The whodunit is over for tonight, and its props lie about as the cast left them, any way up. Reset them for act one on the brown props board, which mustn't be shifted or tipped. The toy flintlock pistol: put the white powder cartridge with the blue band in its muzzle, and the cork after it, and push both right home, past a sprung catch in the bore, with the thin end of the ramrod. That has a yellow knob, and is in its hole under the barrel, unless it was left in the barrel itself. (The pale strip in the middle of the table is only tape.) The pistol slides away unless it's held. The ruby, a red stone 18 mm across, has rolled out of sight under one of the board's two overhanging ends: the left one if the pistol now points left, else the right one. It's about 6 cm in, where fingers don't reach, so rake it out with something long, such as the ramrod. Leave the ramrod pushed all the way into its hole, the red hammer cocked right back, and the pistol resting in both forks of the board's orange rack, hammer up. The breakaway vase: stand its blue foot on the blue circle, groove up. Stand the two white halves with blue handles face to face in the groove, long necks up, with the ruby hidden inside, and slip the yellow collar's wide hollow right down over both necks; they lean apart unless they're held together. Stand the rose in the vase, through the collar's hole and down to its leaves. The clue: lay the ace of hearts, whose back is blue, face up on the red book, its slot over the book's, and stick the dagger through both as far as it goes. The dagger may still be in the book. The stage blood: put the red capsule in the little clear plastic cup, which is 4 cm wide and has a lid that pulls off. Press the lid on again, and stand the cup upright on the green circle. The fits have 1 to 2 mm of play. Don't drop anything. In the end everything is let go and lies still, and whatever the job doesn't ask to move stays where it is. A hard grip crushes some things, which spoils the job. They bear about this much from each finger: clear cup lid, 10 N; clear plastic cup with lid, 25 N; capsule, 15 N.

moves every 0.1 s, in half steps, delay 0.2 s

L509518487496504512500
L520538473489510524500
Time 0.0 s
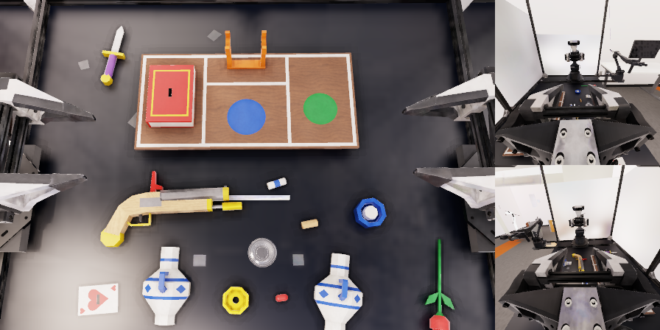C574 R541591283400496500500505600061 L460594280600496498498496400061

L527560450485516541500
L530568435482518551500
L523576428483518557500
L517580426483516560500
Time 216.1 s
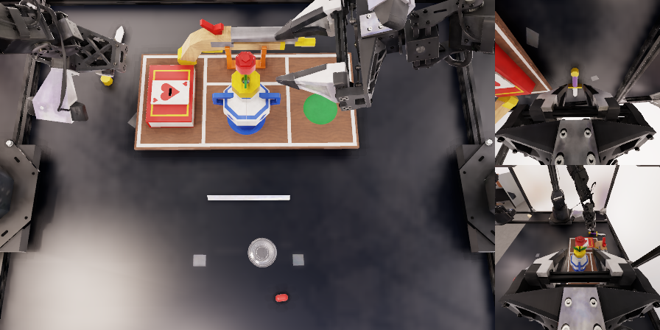C574 R509613319407536503502498600058 L431664347504595531401501511037

L502516507
L502516507501502498500
L502516507
L501516508
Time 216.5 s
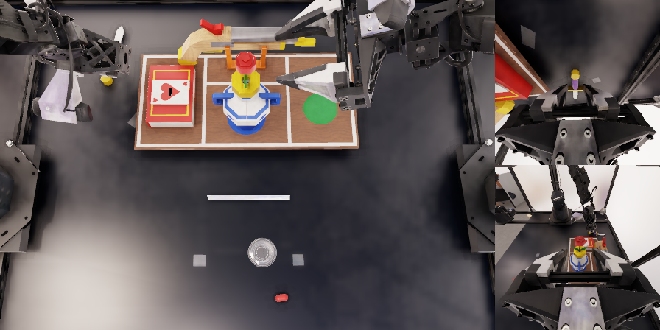C574 R509613319407536503502498600058 L431667348504595532401501512037

L501512506
L499508502
hold
hold
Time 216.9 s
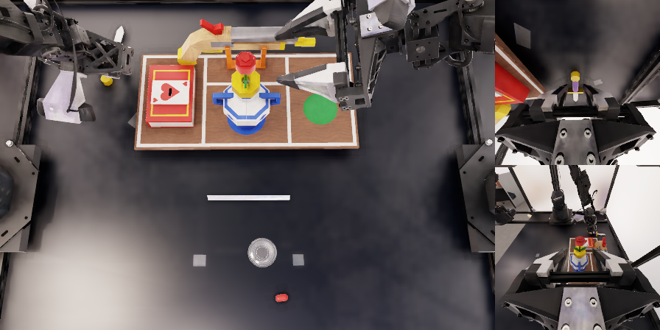C574 R509613319407536503502498600058 L432670349505595532401501512037

hold
hold
L500500500500502500469
L501500498500502500469
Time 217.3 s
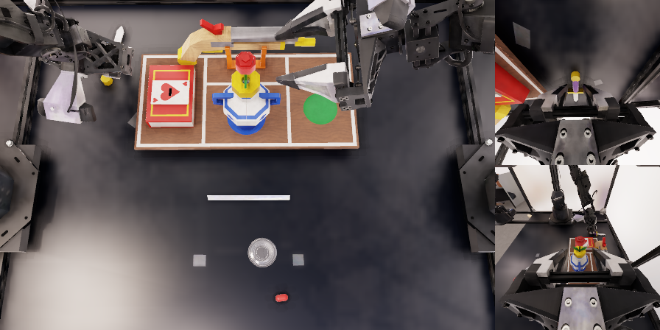C574 R509613319407536503502498600058 L432670350505595532401501512037

L498500499500500500482
L498500499500500500493
L498500499499502502493
L498500499500502500493
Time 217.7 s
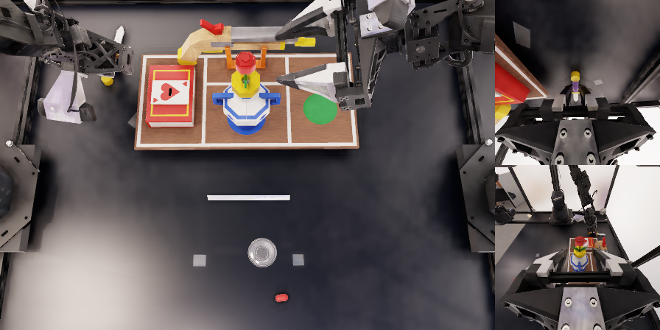C574 R509613319407536503502498600058 L432670350505595532401501512014

hold
hold
hold
hold
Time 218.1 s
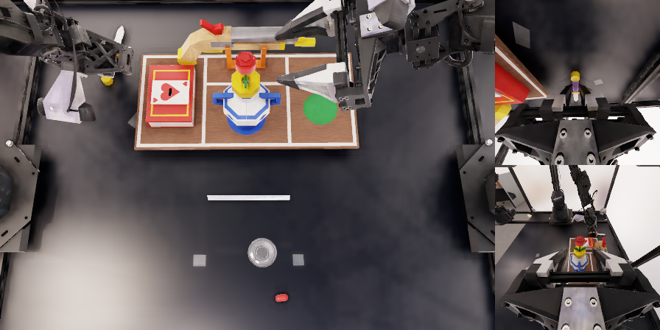C574 R509613319407536503502498600058 L432670350506595532401502513014

hold
R507510478493510492500 L500482500
R516520455487520488500 L498464499
R516532425481530481500 L504444491496484489490
R513542408479536477500 L511430486492466474490
R492550412482542474500 L520432480486456465490
R476552425487546473500 L525436479484452458490
